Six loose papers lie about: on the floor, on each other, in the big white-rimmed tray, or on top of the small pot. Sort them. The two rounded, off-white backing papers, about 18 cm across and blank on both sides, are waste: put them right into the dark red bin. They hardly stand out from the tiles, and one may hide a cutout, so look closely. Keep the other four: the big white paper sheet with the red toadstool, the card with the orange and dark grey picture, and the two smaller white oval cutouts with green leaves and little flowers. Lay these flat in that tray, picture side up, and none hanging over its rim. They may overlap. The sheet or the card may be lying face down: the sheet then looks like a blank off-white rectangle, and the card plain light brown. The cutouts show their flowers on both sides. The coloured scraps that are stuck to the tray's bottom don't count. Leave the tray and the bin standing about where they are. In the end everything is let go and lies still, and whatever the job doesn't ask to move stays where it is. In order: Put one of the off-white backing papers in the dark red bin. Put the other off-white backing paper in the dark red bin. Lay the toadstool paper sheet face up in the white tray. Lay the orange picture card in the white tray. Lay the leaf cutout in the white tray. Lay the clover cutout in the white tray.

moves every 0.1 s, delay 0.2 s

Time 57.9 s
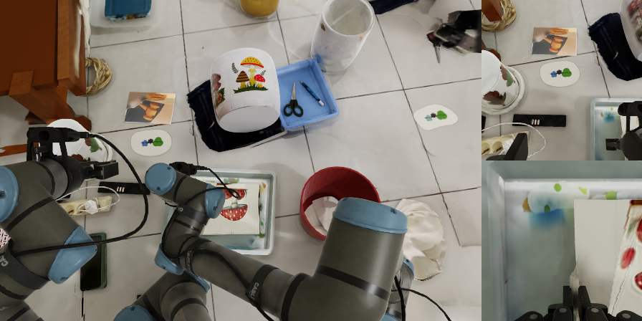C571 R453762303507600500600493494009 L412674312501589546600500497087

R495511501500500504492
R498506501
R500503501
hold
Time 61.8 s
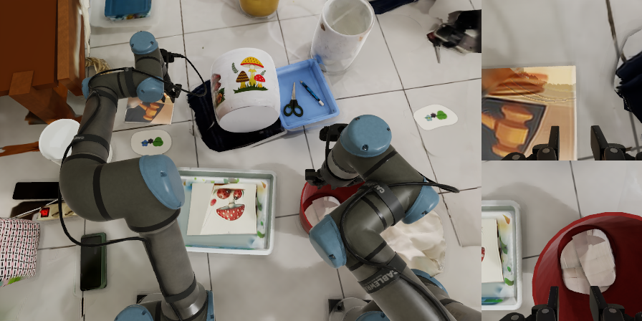C571 R554705304500600500600500495032 L426766405500600500600500491032

R574472498
R573472498
R574472498
R568475499
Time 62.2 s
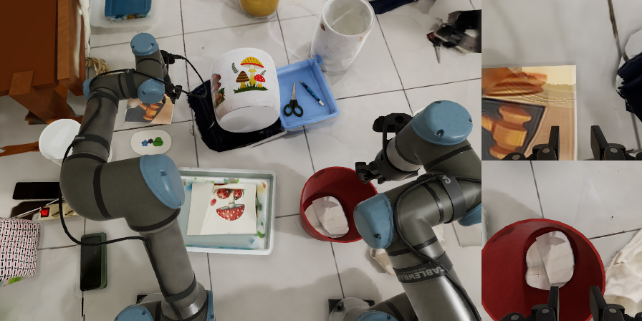C571 R581695305500600500600500495032 L426767405500600500600500491032

R561477498
R542484498
R528489499
R512496500
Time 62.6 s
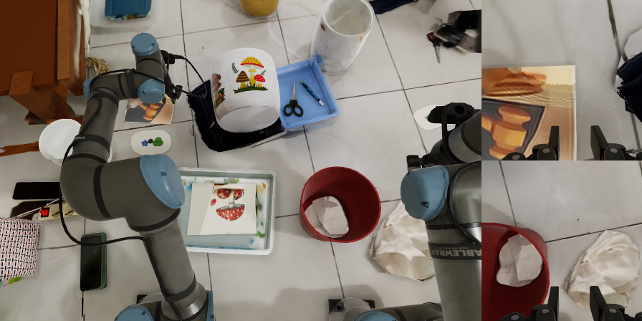C571 R605686305500600500600500495032 L426767405500600500600500491032

R505498500
hold
hold
hold
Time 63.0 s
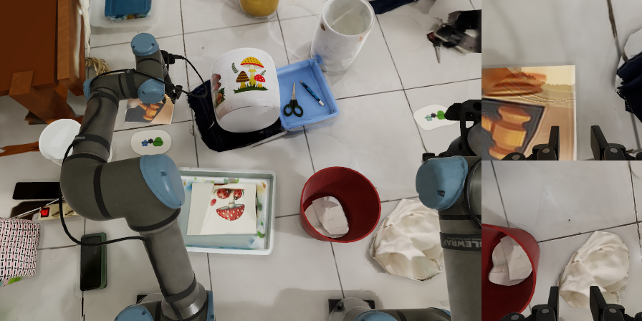C571 R610685305500600500600500495032 L426767405500600500600500491032

L500505500
L500510499
L500517498500499500500
L501520497
L501520498500498500500
L501517498
L500511499
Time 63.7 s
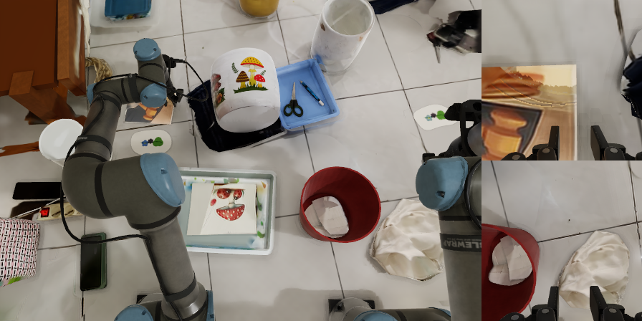C571 R610684305500600500600500495032 L426773404500600500600500492032

L500507499
L500503500
L500502499
hold
